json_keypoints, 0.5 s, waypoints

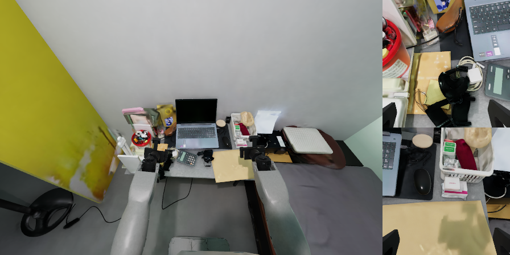R 606 -288 280, 80 -8 -59, 0 -99 14, 89. L 590 278 262, 77 6 -63, -4 -99 -14, 89. Base. Camera 156 58 994, 65 2 -76, 2 -100 0
{"right": {"points": [509.8, -278.1, 351.1, 605.7, -233.9, 272.0, 606.1, -342.1, 287.6]}, "left": {"points": [496.8, 271.2, 337.6, 587.4, 224.0, 254.3, 591.9, 331.7, 269.3]}, "base": [0.0, 0.0, 0.000]}

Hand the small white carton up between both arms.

{"right": {"points": [509.9, -278.1, 351.2, 605.7, -234.0, 272.1, 606.1, -342.0, 287.6]}, "base": [24.3, -3.8, 0.002]}
